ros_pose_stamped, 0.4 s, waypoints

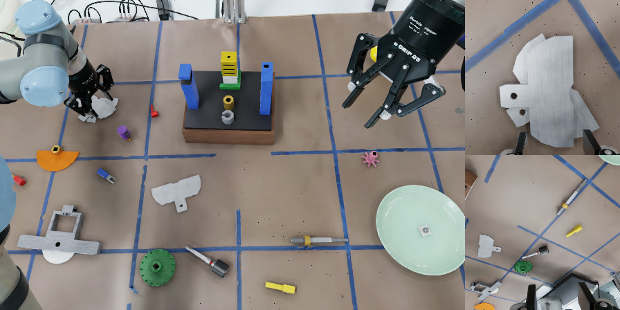R 455 -202 351, -35 42 -84, -80 -60 2, 43. L 695 363 34, 0 0 -100, 83 -56 0, 57. Camera 177 -28 802, 42 4 -91, -1 -100 -5
right_pose: {position: {x: 0.4547, y: -0.2018, z: 0.3507}, orientation: {x: -0.856, y: 0.430, z: 0.261, w: 0.117}}
right_gripper: {position: 0.0426}
left_pose: {position: {x: 0.6948, y: 0.3628, z: 0.0335}, orientation: {x: 0.882, y: 0.471, z: 0.001, w: 0.002}}
left_gripper: {position: 0.0569}

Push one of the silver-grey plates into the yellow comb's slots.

right_pose: {position: {x: 0.4548, y: -0.2018, z: 0.3507}, orientation: {x: -0.857, y: 0.429, z: 0.261, w: 0.117}}
right_gripper: {position: 0.0429}
left_pose: {position: {x: 0.6937, y: 0.3638, z: 0.0133}, orientation: {x: 0.883, y: 0.470, z: 0.000, w: 0.002}}
left_gripper: {position: 0.0567}
